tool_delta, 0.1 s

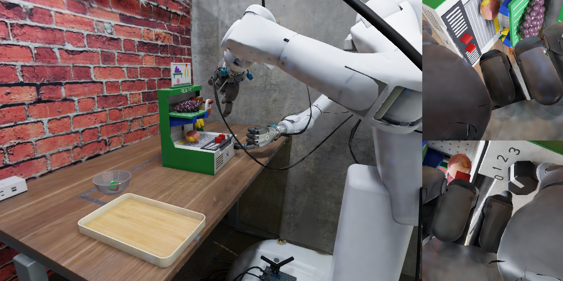R 137 362 1143, -90 32 28, 38 30 88, 39, tips -22 -131 249, -19 -180 249, -3 -137 150, 18 -140 143, 34 -152 127. L 35 127 813, -41 85 32, -6 -37 93, 71, tips -54 126 240, -56 210 239, -19 146 142, 0 150 131, 19 159 122. Camera 418, 0 28 96, 100 0 0

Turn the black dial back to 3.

R496498489500500500503t500499500i500501500r500500500l500500500 L500500500500500500499t500500500i500500500r500500500
